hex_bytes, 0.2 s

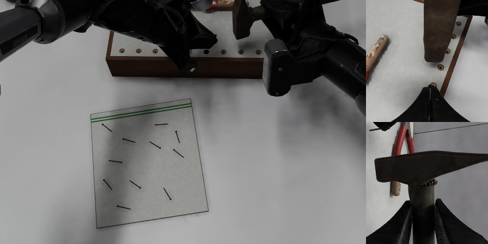R 77 585 465, -57 22 79, 1 -96 27, 21. L -18 616 446, 65 74 20, 31 -1 -95, 0. Camera 707, -8 89 45, 100 9 0

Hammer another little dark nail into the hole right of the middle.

800800800800800800FFF7FE8258357F07F880DFFF
